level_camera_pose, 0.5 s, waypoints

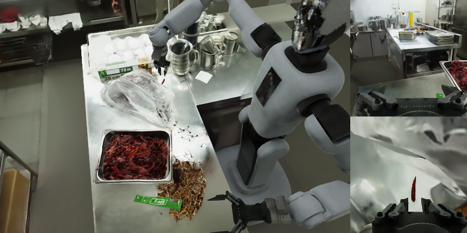R -65 1024 1046, 2 100 9, -96 0 28, 24. L 117 841 204, -96 28 0, 0 1 100, 102. Camera 1091, 1 81 59, 100 -1 0
R484756511502600509404500528024 L529710301404528500500501600102

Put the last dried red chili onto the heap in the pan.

R485770513503600509405500530024
